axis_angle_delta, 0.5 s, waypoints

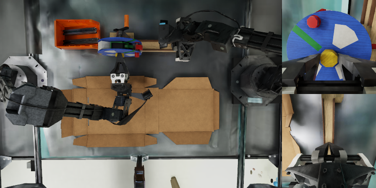R 144 -138 40, 0 27 -96, 100 -1 0, 0. L 82 70 108, 100 -1 -1, -1 -2 -100, 30. Camera -22 5 864, -3 -1 -100, 0 -100 1

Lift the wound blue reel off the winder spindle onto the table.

right position: -0.1 -0.4 -0.7; rotation: -0.98 0.20 0.05 0.9
left position: -1.8 -0.2 0.0; rotation: 0.59 -0.72 -0.37 1.0; gripper: 0.0
